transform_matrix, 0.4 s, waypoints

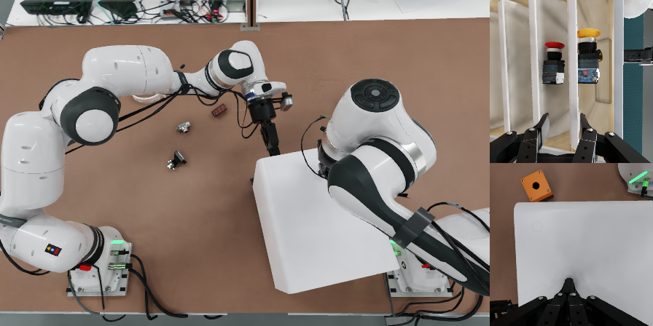R 167 -182 305, -2 -1 -100, -98 -22 2, 0. L 243 -65 224, -91 -27 -30, -29 -8 95, 45. Camera -78 8 1035, 35 2 -94, 0 -100 -2
right matrix: 0.216 -0.976 -0.016 0.167 -0.976 -0.216 -0.015 -0.182 0.011 0.019 -1.000 0.305; gripper: 0.000
left matrix: 0.281 -0.291 -0.914 0.243 -0.960 -0.083 -0.269 -0.065 0.002 0.953 -0.303 0.224; gripper: 0.045

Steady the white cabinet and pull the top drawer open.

right matrix: 0.203 -0.979 -0.002 0.163 -0.979 -0.203 -0.001 -0.184 0.001 0.002 -1.000 0.289; gripper: 0.001
left matrix: 0.288 -0.302 -0.909 0.225 -0.957 -0.070 -0.280 -0.069 0.021 0.951 -0.309 0.226; gripper: 0.044
